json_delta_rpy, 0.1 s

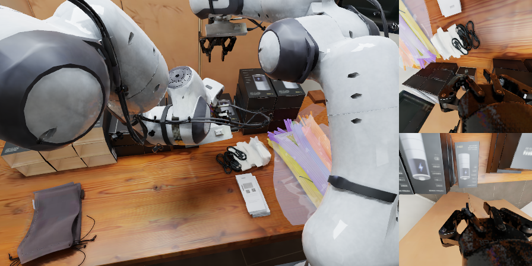R 777 -218 221, 9 0 -100, 3 100 0, 49. L 499 -156 111, 35 -36 -87, 16 93 -32, 51. Camera -117 6 720, 70 -12 -70, -17 -99 0

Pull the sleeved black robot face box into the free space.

{"right": {"position": {"x": 1.8, "y": 0.1, "z": -4.2}, "grip": 0.57}, "left": {"position": {"x": 2.5, "y": -5.0, "z": -3.3}, "rotation": {"roll": -0.2, "pitch": -0.2, "yaw": 0.5}, "grip": 0.57}}
